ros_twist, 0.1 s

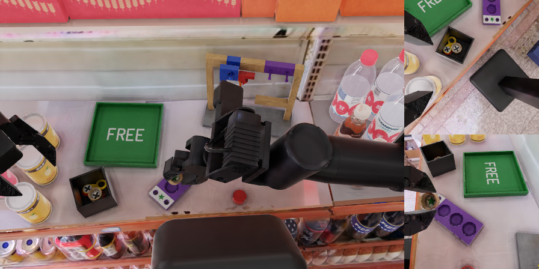R 327 82 96, 12 48 -87, -7 -87 -49, 29. L 300 348 152, -11 -19 -98, -74 67 -5, 75. Camera 1 -2 852, 49 4 -87, 2 -100 -4

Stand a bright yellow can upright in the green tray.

right_twist: {linear: {x: 0.026, y: 0.028, z: -0.082}, angular: {x: -1.20, y: 0.26, z: 0.22}}
right_gripper: {position: 0.017}
left_twist: {linear: {x: -0.043, y: 0.116, z: -0.042}, angular: {x: 0.43, y: -0.27, z: -0.10}}
left_gripper: {position: 0.082}
